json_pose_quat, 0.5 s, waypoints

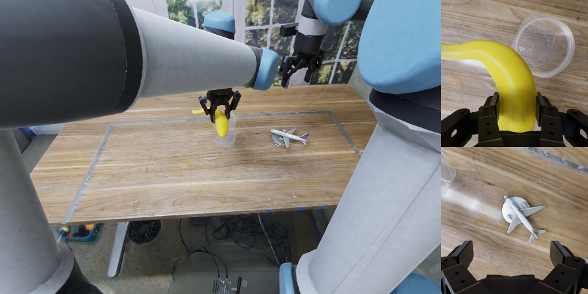R 601 -241 266, 0 1 -100, 34 -94 -1, 85. L 558 15 175, 0 1 -100, 21 -98 -1, 37. Camera -2 55 616, 69 -5 -72, -8 -100 -1
{"right": {"position": [0.601, -0.241, 0.266], "rotation": [0.003, -0.985, -0.175, 0.000], "gripper": 0.085}, "left": {"position": [0.558, 0.015, 0.175], "rotation": [0.003, -0.995, -0.103, 0.000], "gripper": 0.037}}

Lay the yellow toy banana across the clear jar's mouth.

{"right": {"position": [0.601, -0.242, 0.266], "rotation": [0.003, -0.985, -0.174, 0.000]}, "left": {"position": [0.627, -0.026, 0.159], "rotation": [0.001, -0.995, -0.103, -0.001], "gripper": 0.020}}
